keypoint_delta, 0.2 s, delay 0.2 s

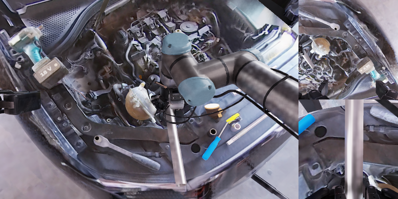R 82 738 268, 2 97 -25, -100 0 -8, 34. L -247 355 158, 0 86 50, -100 -1 1, 87. Camera 793, 1 92 39, 100 -1 0

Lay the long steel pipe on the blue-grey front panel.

R500466499466500499534500504
